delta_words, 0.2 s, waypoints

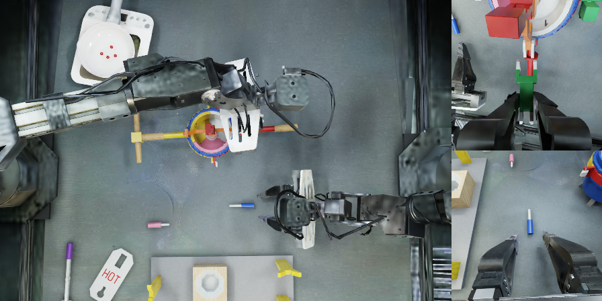R 81 815 -66, -82 58 -1, -1 0 100, 35. L 54 699 101, 38 92 -12, -7 16 99, 13. Camera 849, 0 100 7, 100 0 0

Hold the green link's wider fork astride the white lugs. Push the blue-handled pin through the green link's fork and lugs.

R left 10 down 11 away 1 tipaway 0 open 1 L tipaway 0 close 13
